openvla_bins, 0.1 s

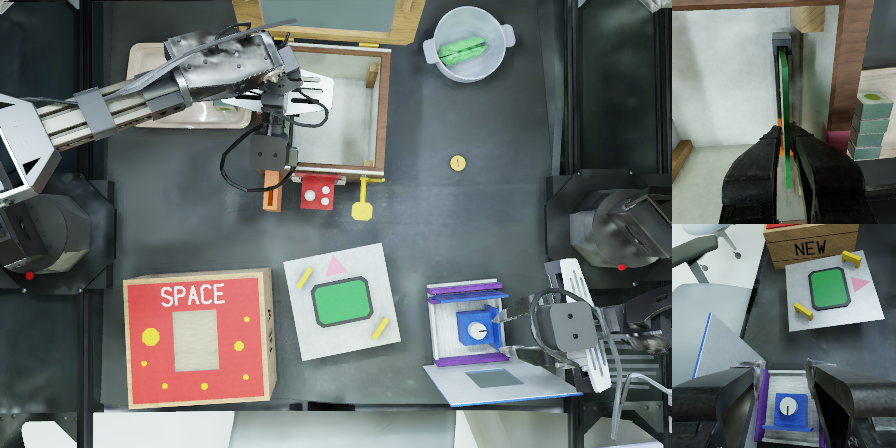R 222 145 651, -67 27 69, -15 -96 24, 30. L -81 -183 776, 0 4 100, -100 -7 0, 3. Camera 886, 2 -3 -100

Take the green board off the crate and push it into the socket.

128 128 128 128 128 128 118 128 128 130 128 128 128 0
